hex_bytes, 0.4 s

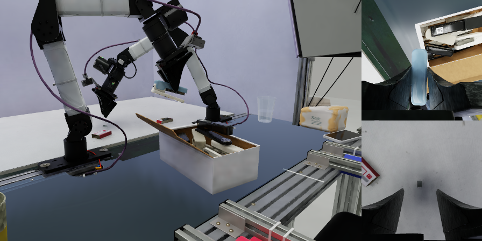R -331 267 1164, -50 82 -26, -41 4 91, 66. L -16 113 842, 52 85 9, 31 -9 -95, 28. Camera 331, 0 25 97, 100 0 0

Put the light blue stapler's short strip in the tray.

8008037FE80A7FA8024C88D5C558BF44E8F4D22FFF
